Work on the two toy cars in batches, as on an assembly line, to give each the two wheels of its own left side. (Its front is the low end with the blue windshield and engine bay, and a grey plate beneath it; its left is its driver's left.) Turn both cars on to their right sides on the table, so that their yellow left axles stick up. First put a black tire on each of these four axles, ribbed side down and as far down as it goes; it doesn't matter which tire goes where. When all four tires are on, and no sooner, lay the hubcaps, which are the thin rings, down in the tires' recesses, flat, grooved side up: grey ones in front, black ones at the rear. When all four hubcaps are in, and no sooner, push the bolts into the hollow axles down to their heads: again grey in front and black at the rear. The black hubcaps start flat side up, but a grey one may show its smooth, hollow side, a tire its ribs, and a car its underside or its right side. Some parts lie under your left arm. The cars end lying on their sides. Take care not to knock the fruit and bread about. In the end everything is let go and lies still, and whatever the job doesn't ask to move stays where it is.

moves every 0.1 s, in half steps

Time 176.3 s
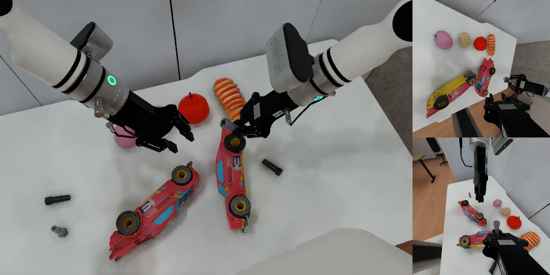C563 R511641322438578495502508600014e603578292 L489630311561579493577444532033e439569265

R446494453491502518490
R463496468495500513490
R469498475496500511490
R469498475494502510490
R471498476494502509490
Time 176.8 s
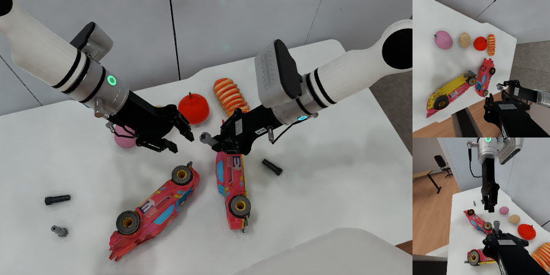C563 R502641314430571491502515599014e603584290 L489630311561579493577444532033e439569265

R478498480497500507490
R482500484
R485500488499500504490
R485498488499500504490
R487500489499500504490
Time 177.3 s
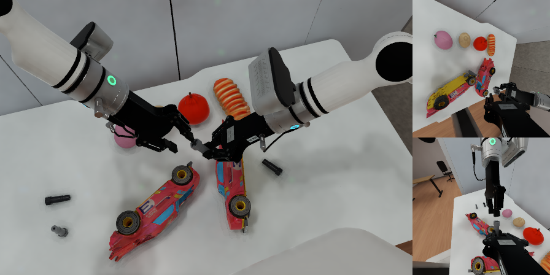C563 R498640311427568490502517599014e603587289 L489630311561579493577444532033e439569265

R487500490499500504490
R488500491499500504490
R492498493
R497500497
hold
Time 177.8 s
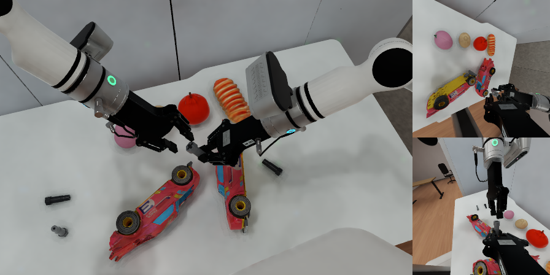C563 R496640309426566490502518598014e602588288 L489630311561579493577444532033e439569265

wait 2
L505506498
L510512497
L510514495500498500500
L510512495
L503510497
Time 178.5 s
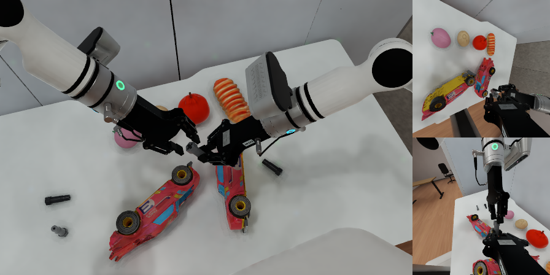C563 R496640309426566490502518598014e602588288 L492632310561579493576444533033e439572264

L503510497
L505512498
L506514496
L503508497
L501504498
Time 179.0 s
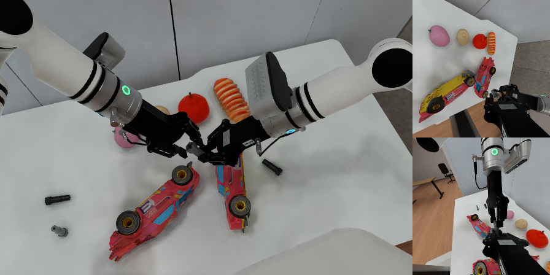C563 R496640309426566490502518598014e602588288 L494634310561579493576444533033e439573264

hold
hold
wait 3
L498500499500500500466
L498500499500500500466
L500500500500500500480
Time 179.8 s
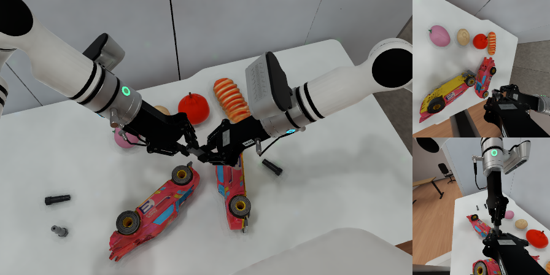C563 R496640309426566490502517598014e602588288 L493635310561579493576444533018e439573264

L500500500500500500482
L500500500500500500482
L500500500500500500482
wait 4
R500500500500500500520
R500500500500500500520
R500500500500500500516
hold
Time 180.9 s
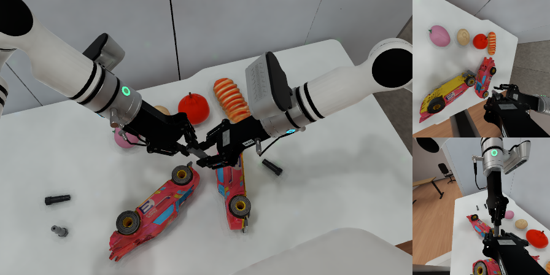C563 R496640309426566490502517598032e603588287 L493635310561579493576444533018e438574263

hold
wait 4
R527510502502506501500 L490504494509504506490
R554522504504512501500 L477508487518508514490
R562526507503514499500 L470510488518506516490
R558534506506518500500 L476514490518508516490
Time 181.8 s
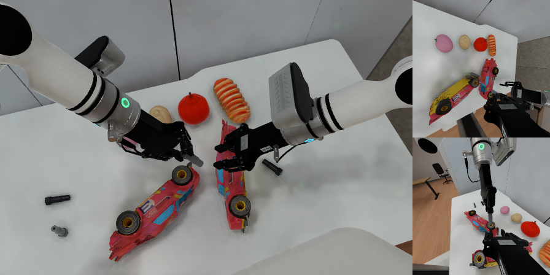C563 R505644310425566497509515598032e610590280 L490636307553585499583448523018e433577259

R556540505510520502500 L486516492519510518490
R554542500508516501500 L491514494515510517490
R553542502508516501500 L491514494515510517490
R555546502510520502500 L491516494517510517490
R550544498507518503500 L491514494515510517490
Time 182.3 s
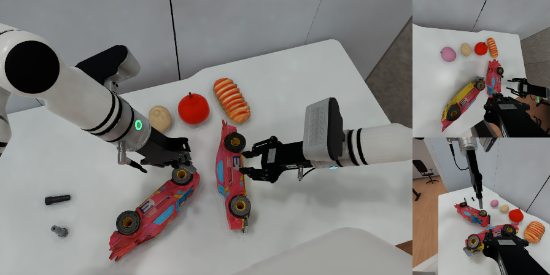C563 R519655311425564515524505597032e620595263 L489640305540591507591460507018e430580256

R548542498507518505500 L491514494515510517490
R549544500507520505500 L492516493518512520490
R548544499503520503500 L492514493517510517490
R547544501502522505500 L495514491515510517490
R551546503504522506500 L493516491516510519490
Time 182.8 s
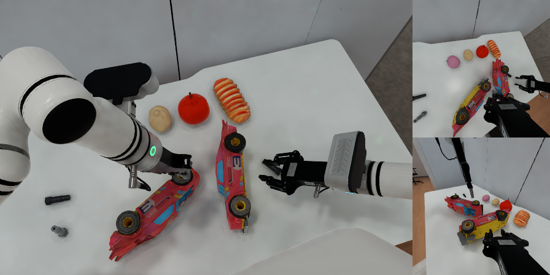C563 R531666312427560531538499592032e622600245 L487644303525595518597476494018e429581255

R549544502500522504500 L495514490515512517490
R545544505498524506500 L495514490515512517490
R546544508500522504500 L494514489515510517490
R543542504498522506500 L495512490514508514490
R523524501498514506500 L496508494509504510490
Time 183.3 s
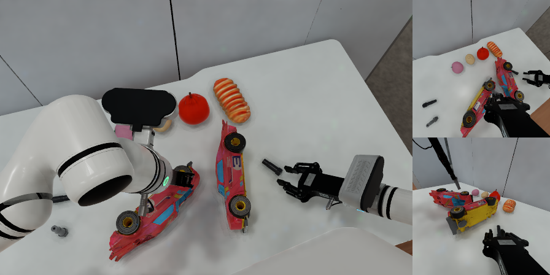C563 R542677313431558544553499585032e616605231 L485648300513595528598491483018e430583254

R517518500499510504500 L498506495505506509490
R520518504501510503500 L498506495507506509490
R523520502499512502500 L500506496507504509490
R514516501499510504500 L499504497506504507490
R512512503501506503500 L501502498504504506490
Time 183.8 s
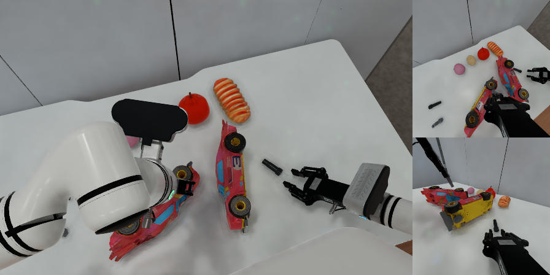C563 R547682313434557549559499580032e612608227 L484650299507594532598499479018e431584254

R510510502499506504500 L501502498502504505490
R510510502499506504500 L501502498505504504490
R511508504499506502500 L500502500505502504490
R510510502499506502500 L499504497502502505490
R507506503
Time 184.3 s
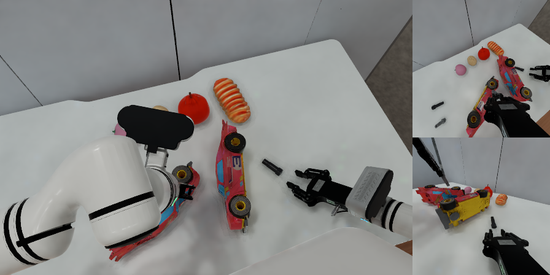C563 R550684314435556552563500578032e610609226 L484651298504594534597504478018e432584254

R504502501
hold
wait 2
R496500505 L502500505
R490502509500502500500 L503502510
R487502510 L503502514
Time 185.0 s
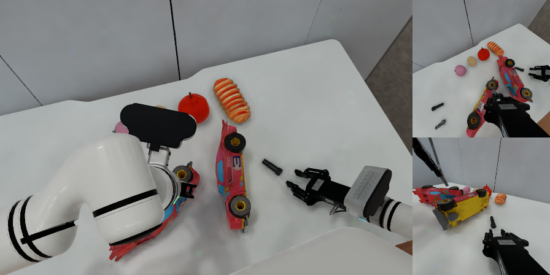C563 R549685315436556553564501577032e609610226 L484651299504594535597504477018e433584255

R486502509 L505502515
R486502509 L507502516
R486504509500502500500 L505502515
R487504510 L505502515
R487502510 L506502513501502498490
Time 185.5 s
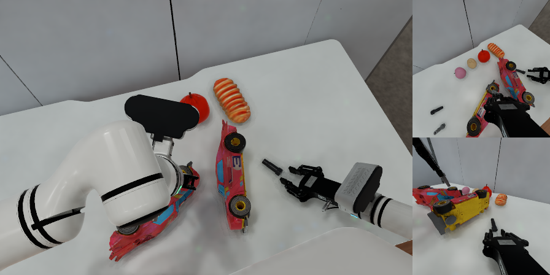C563 R546686317437556553565500576032e608611228 L485651303504594535597504477018e434584256

R488502508 L506502511
R489504506 L503504510
R490508509 L501504509
R490508509 L502504507
R490508509 L502504507
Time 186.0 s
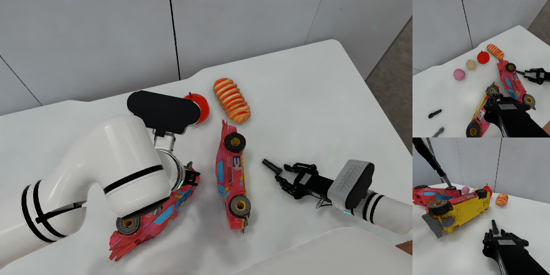C563 R544687319436556553564500576032e606612230 L486652305505593535597504476018e434584256

R491506507 L502504505
R493502506 L501506503
R497500503 L501510503
L500510500
L499508497
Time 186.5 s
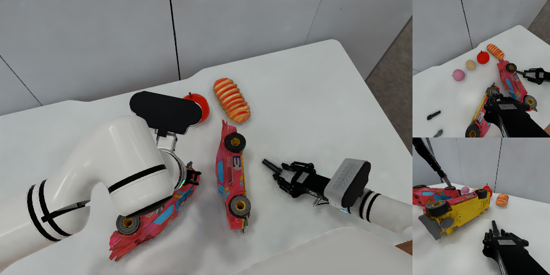C563 R543688320436556553565500576032e606613231 L486653306505593535597504476018e435584256

L497504497
L497504497
L497504497497500501490
L497502497496498500490
L499502502486498503490
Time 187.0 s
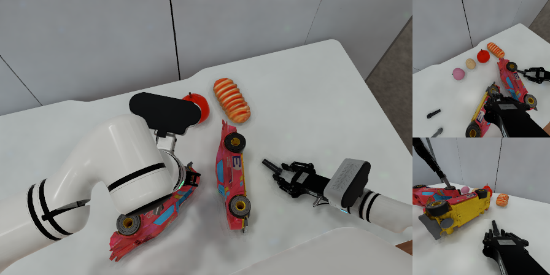C563 R543688320437556553564500576032e605613231 L486654305504595532597504476018e436584257

L502504507479500505490
L505504510479500505490
L505506509479500505490
L506504507481500503490
L506506507488498502490
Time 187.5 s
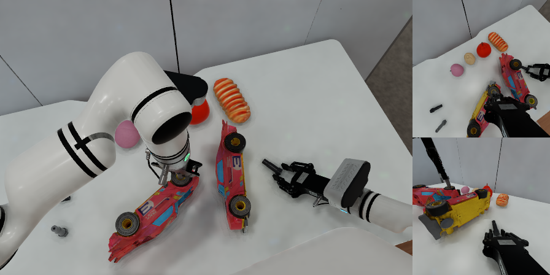C563 R543688320437556553564500576032e605613231 L486656307500599515597503476018e444579264

L504510506493500502490
L503510503493500502490
L504512501
L504514501
L502514501
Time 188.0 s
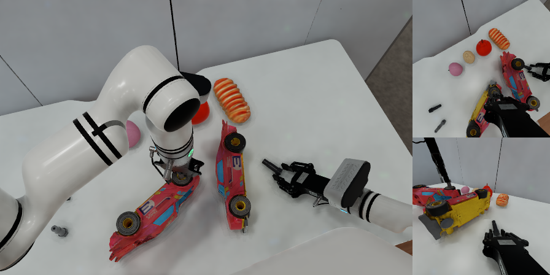C563 R543688320437556553564500576032e605613231 L487659308499599511597503476018e447578265

L500514500
L498516499
L497514501
L497514501
L498516499
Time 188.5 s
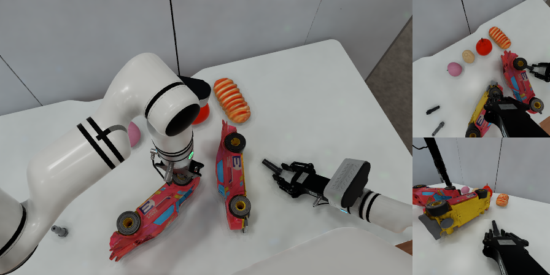C563 R543688320437556553564500576032e605613231 L487662308499599511597503476018e448580264

L498512499
L498508499
L498508499
L498510499
L498512499
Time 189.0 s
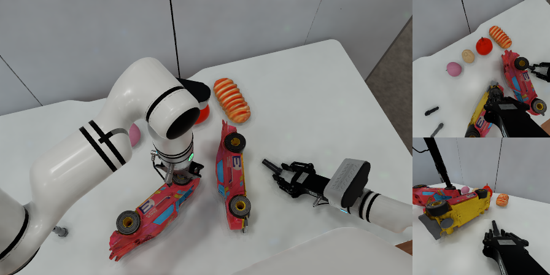C563 R543688320437556553564500576032e605613231 L486663308499599512597504476018e448581264

L499510497
L500500500
L500500500500500500490
hold
hold
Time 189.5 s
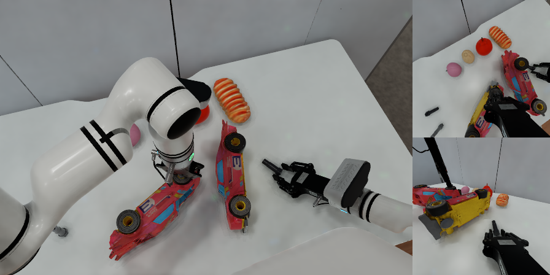C563 R543688320437556553564500576032e605613231 L487663308499599512597504476018e448580264

hold
hold
R500500500500500500468 L498502499500500500515
R500500500500500500468 L498502499500500500515
R500500500500500500481 L500500500500500500512
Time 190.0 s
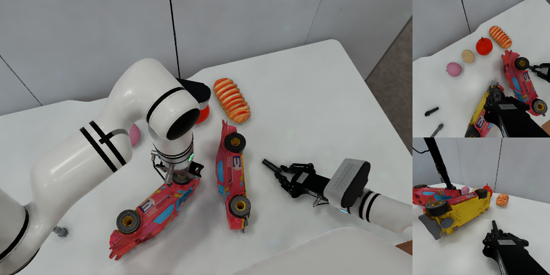C563 R543688320437556553564500576020e605613231 L486664308499599512597504476030e447581264

R500500500500500500481
R500500500500500500481 L499500502
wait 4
L478480489502494501500
L457462479503488499500
L453470484502490501500
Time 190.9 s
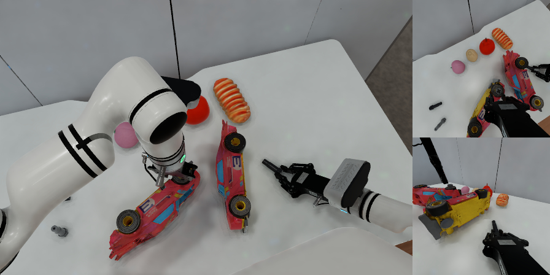C563 R543688320437556553564500576020e606612231 L482659306499599513598503480031e442580262

R502482501492506503490 L445490481502488501500
R502464501483512506490 L439498474503486499500
R507454503483510504490 L424502470504484501500
R509472504494502500490 L451502483502490501500
R513480505496504500490 L452504481502490501500
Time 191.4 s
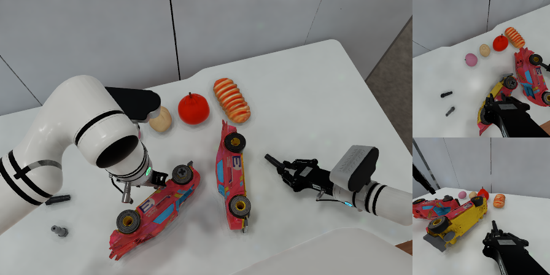C563 R543681320438559551571514569020e615607234 L469658301498599516599503490031e430581255

R513480501484510507490 L441502475504488500500
R516474504484510507490 L426502469504484501500
R511484504492506503490 L452502481502490501500
R511486504490506503490 L453502482500490500500
R512480503483510506490 L443500475503486499500
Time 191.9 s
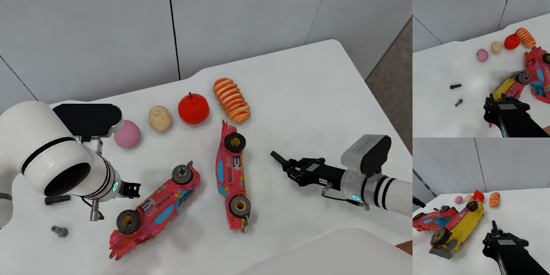C563 R546677320439562549576529559020e621601238 L457658295497598518600503500031e421581246

R517472507485510505490 L427502467504484500500
R512484503492504503490 L452502479502490501500
R512486503492506503490 L452502479502490501500
R514480503482512508490 L443502475504488500500
R516474504483510506490 L425504466503484499500
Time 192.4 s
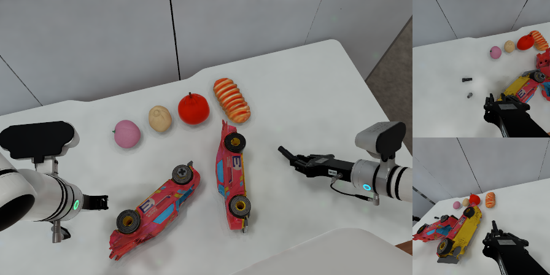C563 R549672321439565546579541546020e625596241 L443658289496598521599502511031e412580233

R511484504492506503490 L454502480503490499500
R508486501493506502490 L455502478502490501500
R511480500483514506490 L446502474503488499500
R516474504483512504490 L426502464503484499500
R509482504493506502490 L456502476503490499500
